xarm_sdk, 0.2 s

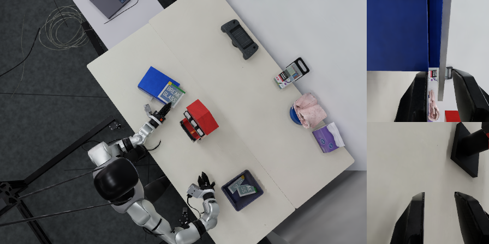R 275 -178 93, 29 77 -58, 73 22 65, 24. L 355 176 71, 97 23 -1, 1 1 100, 20. Camera 229 -99 1504, 9 12 -99, 80 -60 0
right.set_servo_cartesian([274.9, -177.8, 92.6, 131.4, -29.5, 136.0])
right.set_gripper_position(254)
left.set_servo_cartesian([355.1, 176.5, 71.3, 90.8, 0.3, 103.5])
left.set_gripper_position(208)

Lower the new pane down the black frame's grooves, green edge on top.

right.set_servo_cartesian([274.9, -177.8, 92.7, 131.5, -29.5, 136.0])
left.set_servo_cartesian([355.3, 177.6, 71.1, 90.7, 0.1, 103.4])
left.set_gripper_position(187)
